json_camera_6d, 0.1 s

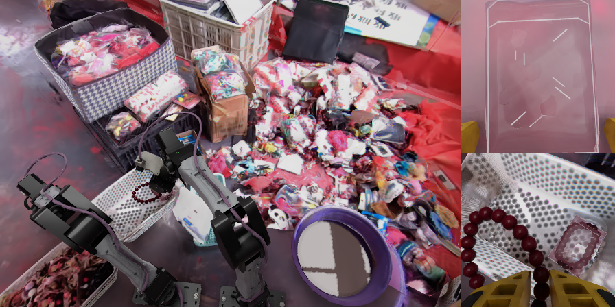R -236 94 853, -60 39 69, 25 -74 63, 13. L -617 195 961, -45 28 85, 51 -70 50, 94. Camera 936, 2 -57 -82
{"right": {"position": [-0.236, 0.094, 0.853], "rotation": [-0.757, -0.553, -0.348, 0.247, -0.735, 0.631], "gripper": 0.013}, "left": {"position": [-0.617, 0.195, 0.961], "rotation": [-0.732, -0.660, -0.170, 0.512, -0.697, 0.501], "gripper": 0.094}}

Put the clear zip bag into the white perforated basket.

{"right": {"position": [-0.236, 0.094, 0.853], "rotation": [-0.757, -0.553, -0.347, 0.247, -0.735, 0.631], "gripper": 0.007}, "left": {"position": [-0.619, 0.198, 0.967], "rotation": [-0.734, -0.656, -0.177, 0.508, -0.702, 0.499], "gripper": 0.094}}
